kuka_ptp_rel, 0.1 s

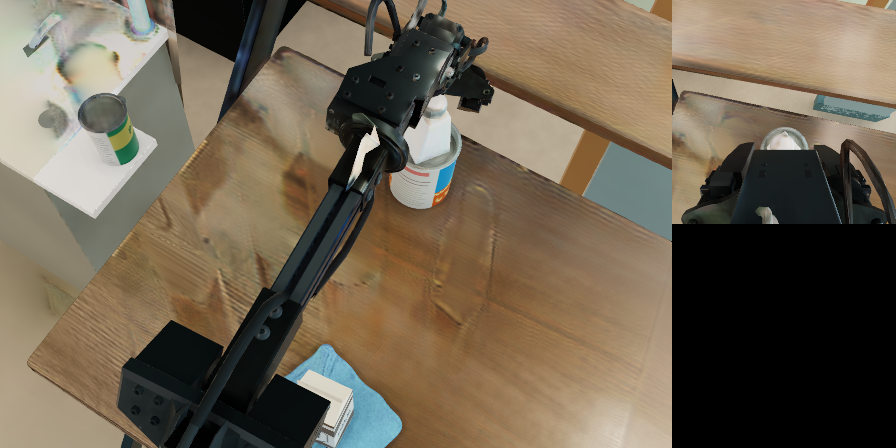R joints 5 29 -29 3 59 -9, 492 51 184, 52 11 -85, 21 -98 0, 48. Camera 81 -108 765, 39 24 -89, 53 -85 0

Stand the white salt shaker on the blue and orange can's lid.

PTP_REL {A1 -0.04, A2 -0.45, A3 0.32, A4 0.02, A5 0.27, A6 -0.03}
GRIP(48.6)
